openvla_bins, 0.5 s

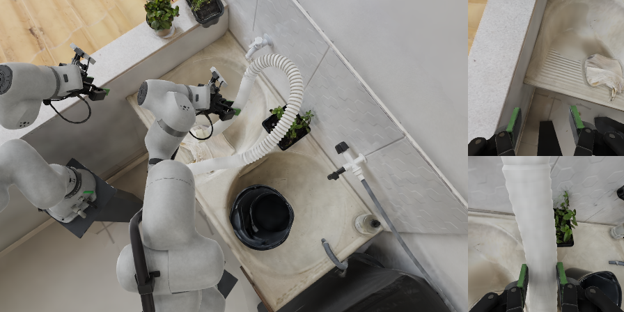R -1 -164 1152, 73 2 69, 48 69 -53, 39. L -439 -227 1097, 29 -15 94, 81 57 -15, 65. Camera 1413, 0 -20 -98

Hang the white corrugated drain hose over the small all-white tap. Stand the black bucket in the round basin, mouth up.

116 92 149 153 140 118 0 93 107 123 131 129 118 182
